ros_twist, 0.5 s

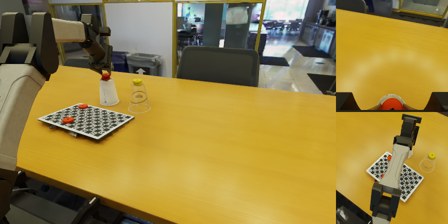R 612 210 139, 77 26 -59, 32 -95 0, 35. Camera -82 -365 377, 83 34 -45, 38 -93 0

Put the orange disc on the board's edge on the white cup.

twist: {linear: {x: -0.002, y: 0.003, z: 0.000}, angular: {x: 0.00, y: 0.00, z: 0.00}}
gripper: {position: 0.050}
